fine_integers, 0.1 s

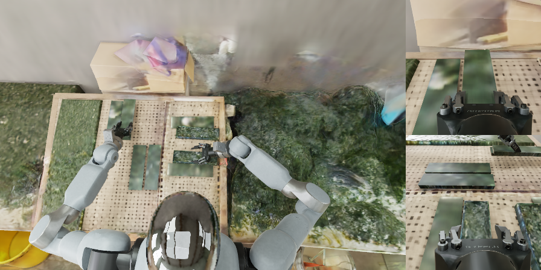R 531 30 154, 19 75 -63, 95 1 31, 63. L 691 389 197, 92 -2 -38, -1 -100 3, 52. Camera -104 -26 1269, 57 0 -82, 4 -100 2
53140,3041,15432,-16528,-19292,-10830,6308,69137,38903,19722,25849,81,17290,5192

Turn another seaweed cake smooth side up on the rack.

53062,3080,14815,-16563,-19276,-10816,6334,69351,38908,19075,25850,67,17310,3554
